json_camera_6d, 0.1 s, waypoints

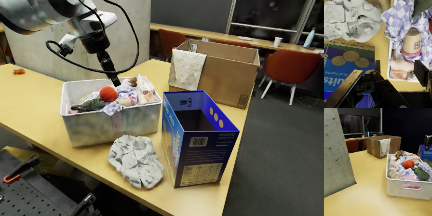R -159 -95 653, 28 75 60, -37 -49 79, 55. Camera 542, 7 -85 -51
{"arm": {"position": [-0.159, -0.095, 0.653], "rotation": [-0.885, 0.444, -0.143, -0.372, -0.487, 0.790], "gripper": 0.055}}

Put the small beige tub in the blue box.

{"arm": {"position": [-0.172, -0.103, 0.673], "rotation": [-0.894, 0.424, -0.147, -0.366, -0.498, 0.787], "gripper": 0.060}}
